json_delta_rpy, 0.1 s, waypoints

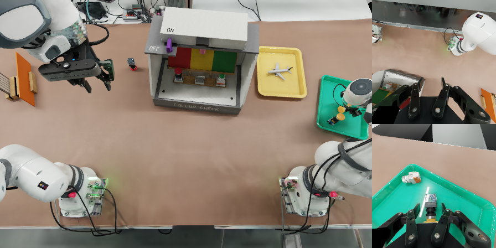R 374 -835 31, 14 -49 -86, -96 -28 0, 61. L 236 289 492, -18 -2 -98, -15 99 0, 52. Camera -88 16 1042, 35 1 -94, 0 -100 -1

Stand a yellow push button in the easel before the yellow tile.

{"right": {"position": {"x": 0.1, "y": -1.9, "z": -4.1}, "rotation": {"roll": 0.2, "pitch": 0.2, "yaw": -0.4}}, "left": {"position": {"x": -0.1, "y": -0.1, "z": 0.0}, "rotation": {"roll": -0.2, "pitch": -0.3, "yaw": 0.2}, "grip": 0.61}}
